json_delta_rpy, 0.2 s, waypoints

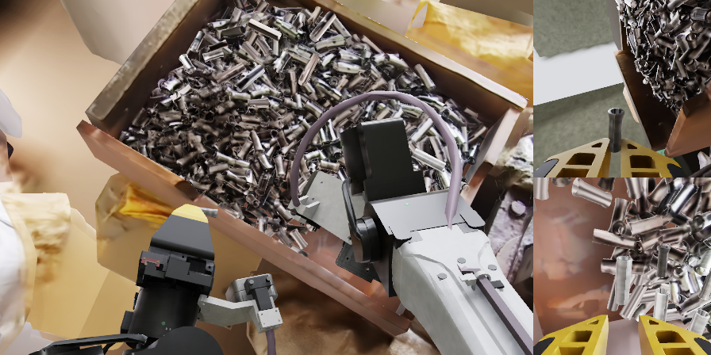R 328 -104 49, 30 -5 -95, 93 -22 30, 19. L 258 94 152, 97 12 -21, -23 18 -96, 5. Camera 108 -28 702, 36 10 -93, 27 -96 0

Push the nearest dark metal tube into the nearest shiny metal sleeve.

{"right": {"position": {"x": 1.1, "y": -4.2, "z": 0.2}, "rotation": {"roll": -0.5, "pitch": -0.4, "yaw": -1.4}}, "left": {"position": {"x": -0.3, "y": 5.8, "z": 15.7}, "rotation": {"roll": -1.9, "pitch": -2.3, "yaw": 2.0}, "grip": 0.00}}
